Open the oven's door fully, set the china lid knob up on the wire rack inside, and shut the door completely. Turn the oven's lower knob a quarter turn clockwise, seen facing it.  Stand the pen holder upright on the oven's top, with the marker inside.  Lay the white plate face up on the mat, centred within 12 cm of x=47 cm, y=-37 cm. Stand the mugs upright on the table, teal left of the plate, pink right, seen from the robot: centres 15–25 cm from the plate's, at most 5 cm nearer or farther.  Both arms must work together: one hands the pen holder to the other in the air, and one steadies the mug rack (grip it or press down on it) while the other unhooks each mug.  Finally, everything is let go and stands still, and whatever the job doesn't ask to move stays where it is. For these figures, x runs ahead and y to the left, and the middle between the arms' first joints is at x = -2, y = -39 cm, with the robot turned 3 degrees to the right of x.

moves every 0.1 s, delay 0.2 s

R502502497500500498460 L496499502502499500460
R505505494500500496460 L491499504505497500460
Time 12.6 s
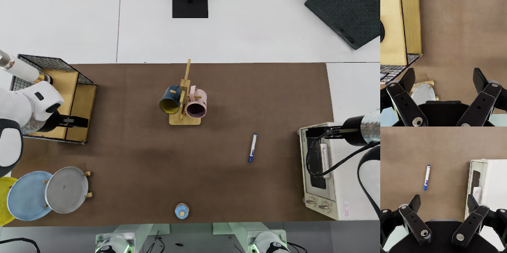C582 R603647262497600504600503499087e602587140 L401654270496600506600504494088e405590146

R511511486499500489460 L479498508511494500461
R516516478499500483460 L469496510515491500472
R519519470499501479460 L461496509518489500482
R520520464500501477467 L458496508520488500492
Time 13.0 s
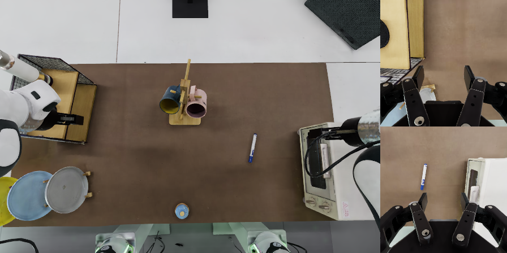C582 R606650261505600502600495500054e602587138 L396655274495599513600505498053e404589145

R522521461501501475477 L458497507520488500500
R524521460501501475487 L459499507520488499500
R524522459501500475500 L459500507519488499500
R525522460501500475500 L460500508519488499500
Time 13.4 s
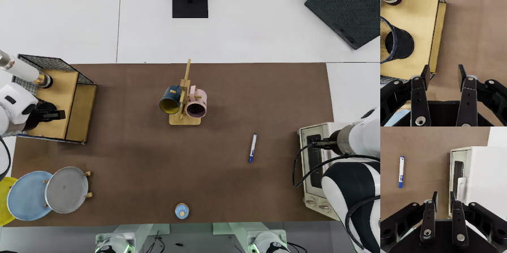C582 R612657252529596500596471500021e600586132 L382654280491594532599506510045e403588140

R525522460501500475500 L462500508518489499500
R526521461501500475500 L464500508518490498500
R524523467501500479500 L473500505514492498500
R522522474502500483500 L481499502511493498500
